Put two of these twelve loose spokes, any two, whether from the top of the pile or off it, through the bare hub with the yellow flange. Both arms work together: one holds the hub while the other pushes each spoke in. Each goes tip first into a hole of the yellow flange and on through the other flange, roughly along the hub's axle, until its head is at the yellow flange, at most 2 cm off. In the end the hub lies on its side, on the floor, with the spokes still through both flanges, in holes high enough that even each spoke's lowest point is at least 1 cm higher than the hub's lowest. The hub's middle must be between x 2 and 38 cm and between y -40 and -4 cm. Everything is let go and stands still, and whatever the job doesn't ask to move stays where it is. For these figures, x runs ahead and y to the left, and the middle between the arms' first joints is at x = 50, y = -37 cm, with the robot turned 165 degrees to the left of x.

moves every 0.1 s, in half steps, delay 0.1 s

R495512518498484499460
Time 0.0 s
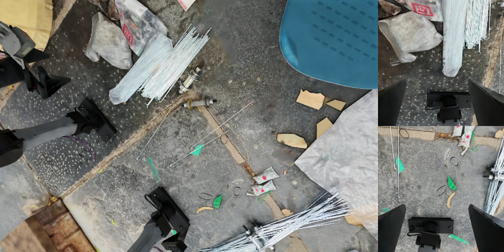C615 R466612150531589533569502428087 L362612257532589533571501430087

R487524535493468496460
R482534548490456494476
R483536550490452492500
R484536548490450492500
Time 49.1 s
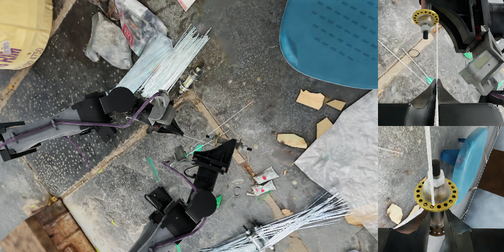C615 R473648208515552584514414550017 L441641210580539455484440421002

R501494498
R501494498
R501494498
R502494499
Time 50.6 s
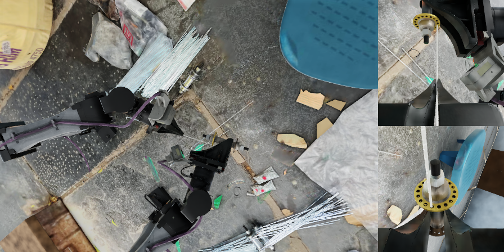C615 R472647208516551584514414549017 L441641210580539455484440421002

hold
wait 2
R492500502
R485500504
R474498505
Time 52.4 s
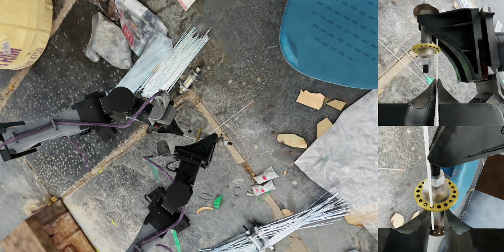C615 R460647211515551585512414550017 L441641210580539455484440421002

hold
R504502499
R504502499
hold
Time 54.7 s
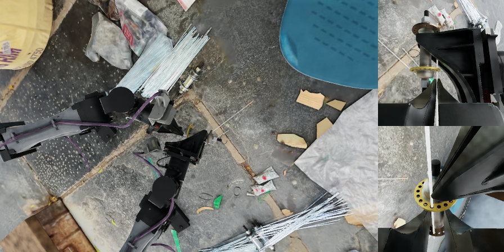C615 R453647212515551584512414550017 L441641210580539455485440421003

L500500500500500500507
hold
hold
hold
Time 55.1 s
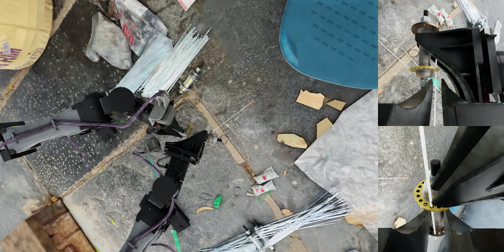C615 R453647212516551584512414550017 L441641210580539455485440421012

L503476518
L506450536
L510450535
L479464537503502495521
L446486529501506502521
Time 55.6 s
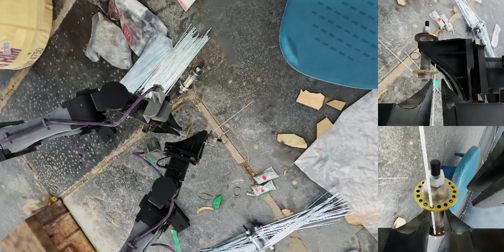C615 R453647212516551584512414550017 L441634213581540456486440421016

L446488523502506499513
L435480514505510496500
L419486501504512499500
L406498505502514501500
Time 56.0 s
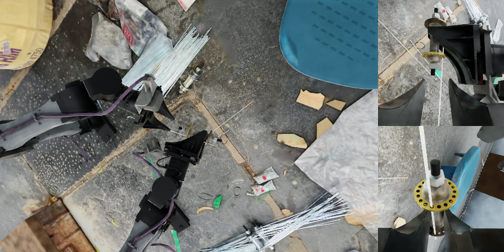C615 R453647212516551584512414550017 L433635218578544456489440421032

L433498504503512497500
L432500502505514496500
L423504498504514499500
L408504505504514501500
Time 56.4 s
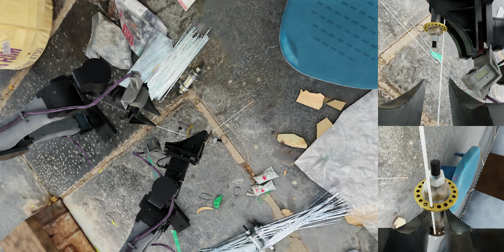C615 R453647212516551584512414550017 L422636220574548453490439421032

L435498504505512496500
L437498503507514494500
L427504499503514497500
L420506503503514497500
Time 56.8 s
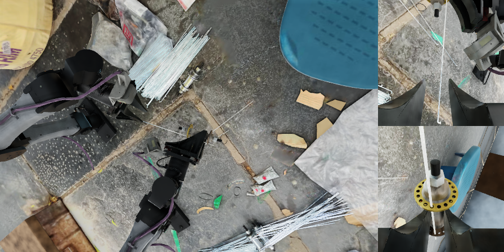C615 R453647212516551584512414550017 L410637221570553451491439421032

L438502502506512492500
L455508494506512490500
L462512483504510491500
L465514479500508494500
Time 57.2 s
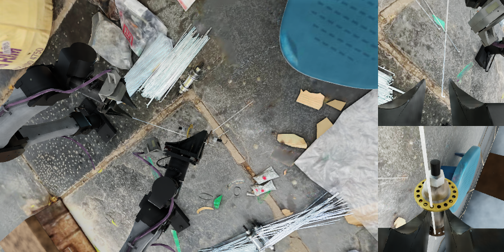C615 R453647212516551584512414550017 L401640223567555450489440420032

L470512481498506494500
L474508482498504494500
L475508484496504495500
L477504484496502495500
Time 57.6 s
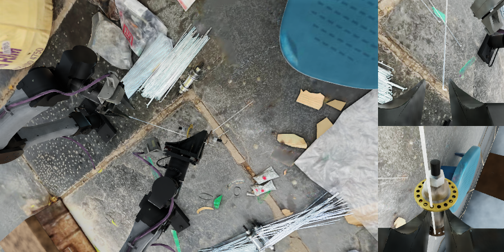C615 R453647212516551584512414550017 L397643221566556449487442420032

L479504485496502495500
L479504483496502495500
L482502486496502495500
L487500489496502495500
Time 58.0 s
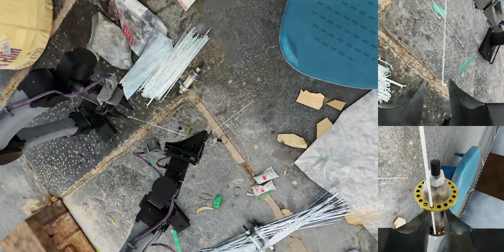C615 R453647212516551584512414550017 L395644220565556449487442420032

L491498490496502495500
L491496490495502495500
L490496488495502495500
L491496490495502495500
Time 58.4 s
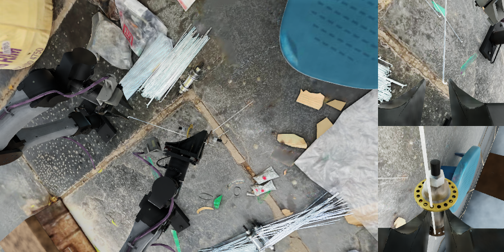C615 R453647212516551584512414550017 L394645220565556449486442420032

L493496489
L496494495
L499496496
hold
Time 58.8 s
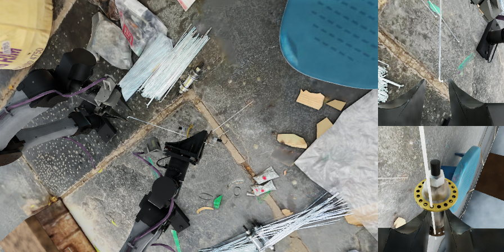C615 R453647212516551584512414550017 L393644219566553447484441421032

hold
hold
hold
L500502500501498502467
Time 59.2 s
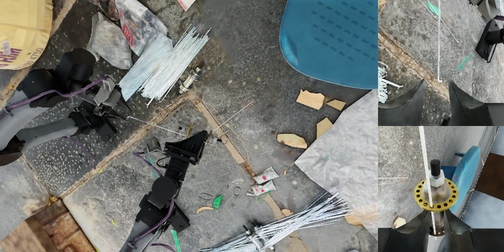C615 R453647212516551584512414550017 L393644219566553447484441421032

L500502500501498502467
L500502500501498502485
L501502502501500502495
L501502502501500502495
